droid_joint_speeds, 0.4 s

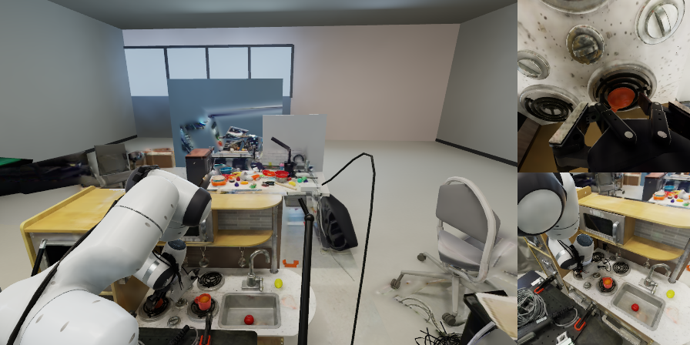R joints -17 60 26 -117 12 180 -91, 547 164 34, 10 38 -92, -97 26 0, 64. Camera -281 -329 884, 95 7 -30, 8 -100 0

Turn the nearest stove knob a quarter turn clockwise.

[0.00, 0.00, 0.00, 0.00, -0.01, 0.00, 0.01, 0.28]
